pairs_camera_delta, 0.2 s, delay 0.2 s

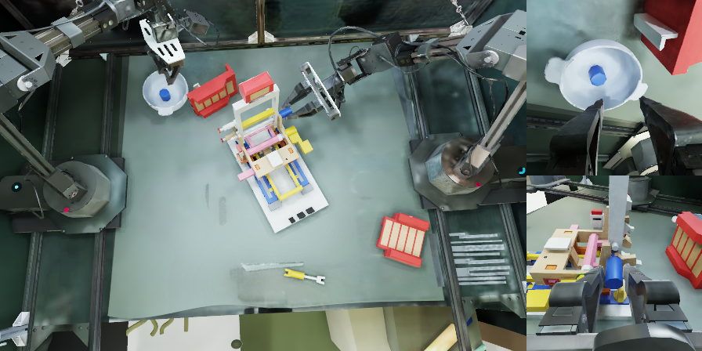R 57 -155 820, -83 51 23, -47 -86 21, 18. L -243 -251 838, -8 48 87, 55 76 -36, 37. Camera 861, -1 -26 -97

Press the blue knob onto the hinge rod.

R: position x=+0 y=+0 z=+0 grip=-18 | L: position x=-19 y=-2 z=+24 rotation rx=+3.6 ry=-5.7 rz=-3.8 grip=+1
